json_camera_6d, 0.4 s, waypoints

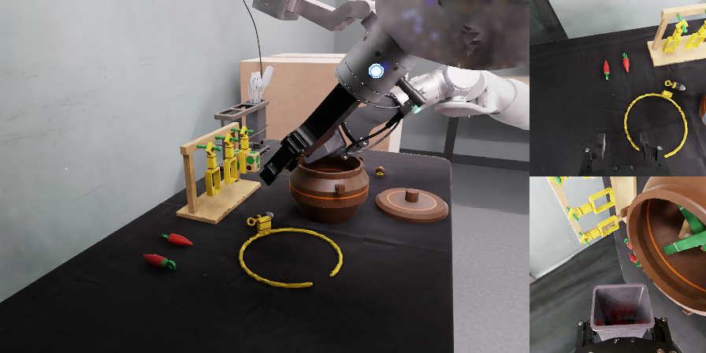R 111 -71 681, -90 43 -4, 43 90 0, 60. L 23 -13 475, -53 59 61, 54 -31 78, 49. Camera 364, -2 -93 -37
{"right": {"position": [0.111, -0.071, 0.681], "rotation": [-0.033, 0.021, 0.999, 0.428, 0.904, -0.005], "gripper": 0.060}, "left": {"position": [0.023, -0.013, 0.475], "rotation": [-0.652, -0.742, 0.154, 0.541, -0.314, 0.780], "gripper": 0.049}}

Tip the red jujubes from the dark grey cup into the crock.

{"right": {"position": [0.119, -0.075, 0.703], "rotation": [-0.067, 0.264, 0.962, 0.334, 0.915, -0.228], "gripper": 0.019}, "left": {"position": [0.023, -0.013, 0.475], "rotation": [-0.653, -0.741, 0.155, 0.541, -0.313, 0.780], "gripper": 0.049}}
